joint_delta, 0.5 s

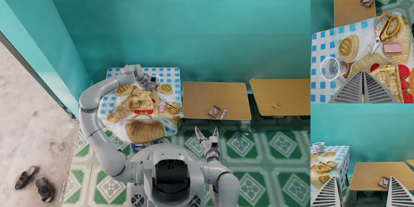R joints -128 4 7 -164 6 -17 5, 343 -258 343, 93 -1 -36, -2 -100 -2, 119. L joints -65 39 122 -91 -44 28 -48, 630 110 368, 25 -26 -93, -96 9 -28, 0. Camera -154 41 1502, 51 3 -86, 2 -100 -2

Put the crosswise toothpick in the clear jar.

R500500500500500500500499 L576461420657375565547499
